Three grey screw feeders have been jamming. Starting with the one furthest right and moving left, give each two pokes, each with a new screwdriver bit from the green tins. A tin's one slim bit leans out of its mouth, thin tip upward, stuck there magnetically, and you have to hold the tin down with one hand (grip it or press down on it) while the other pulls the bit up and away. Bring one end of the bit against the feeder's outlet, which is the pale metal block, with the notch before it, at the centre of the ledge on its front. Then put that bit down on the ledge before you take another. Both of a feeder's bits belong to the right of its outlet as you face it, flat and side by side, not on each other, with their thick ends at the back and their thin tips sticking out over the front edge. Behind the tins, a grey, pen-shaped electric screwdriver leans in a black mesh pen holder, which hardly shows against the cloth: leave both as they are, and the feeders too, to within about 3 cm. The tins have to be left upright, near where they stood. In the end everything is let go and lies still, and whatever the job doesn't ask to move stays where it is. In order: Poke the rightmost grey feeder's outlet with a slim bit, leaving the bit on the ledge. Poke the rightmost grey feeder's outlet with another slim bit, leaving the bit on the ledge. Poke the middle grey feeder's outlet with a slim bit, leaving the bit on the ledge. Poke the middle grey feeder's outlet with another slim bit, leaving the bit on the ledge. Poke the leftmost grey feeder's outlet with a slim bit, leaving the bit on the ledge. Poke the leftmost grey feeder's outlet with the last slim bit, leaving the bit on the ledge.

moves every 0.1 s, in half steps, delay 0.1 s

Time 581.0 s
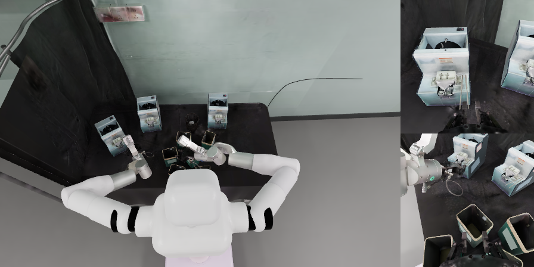C561 R472785379425559531536498593028e597733339 L402802401452546575584498555021e375738308

L513446452493492498500
L526458472494490499500
L506484488496488505500e604706356
L499510486495484504500e603688382
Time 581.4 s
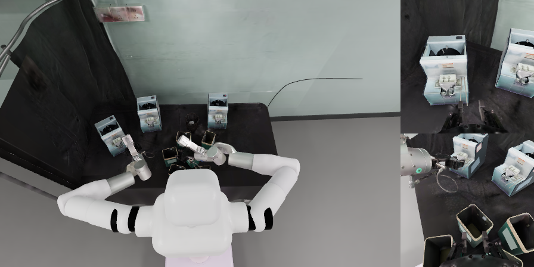C561 R472785379425559531536498593028e597733339 L406793398453546575585499553030e375741300

L472524471491480502500e584634399
L453532463490480500500e549570429
L480522478495490496500
hold
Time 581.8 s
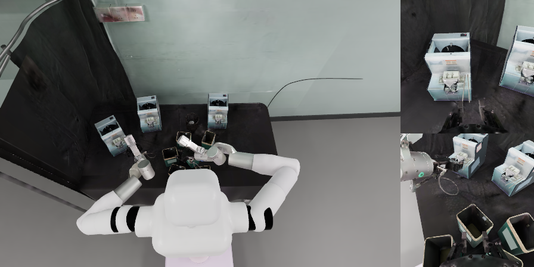C561 R472785379425559531536498593028e597733339 L405795395447548570580501559030e386761287

hold
hold
hold
hold
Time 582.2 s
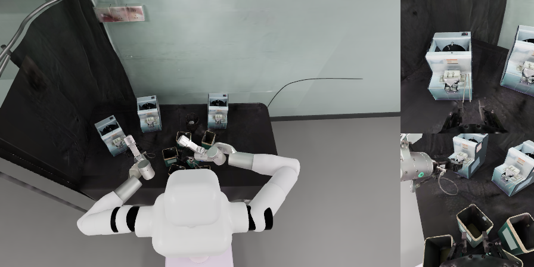C561 R472785379425559531536498593028e597733339 L404795395447548570580501560030e386762287

hold
hold
hold
hold
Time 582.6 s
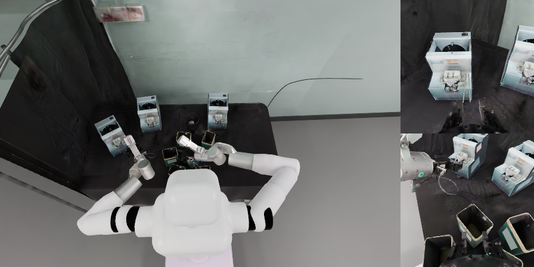C561 R472785379425559531536498593028e597733339 L404795395447548570580501560030e387762287

hold
hold
hold
hold
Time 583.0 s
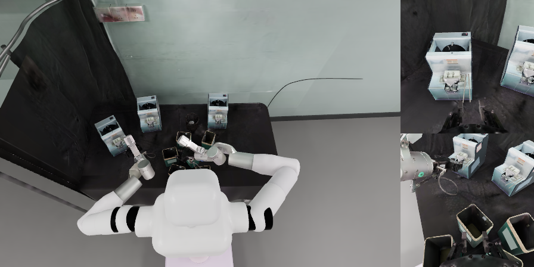C561 R472785379425559531536498593028e597733339 L404795395447548570580501560030e387762287

hold
hold
hold
hold
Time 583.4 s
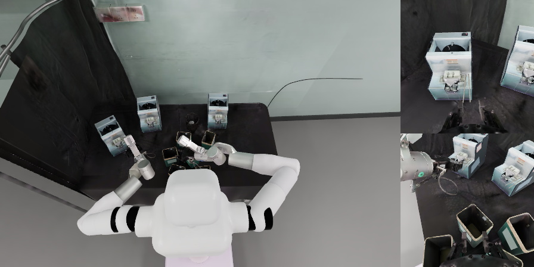C561 R472785379425559531536498593028e597733339 L404795395447548570580501560030e387762287

done
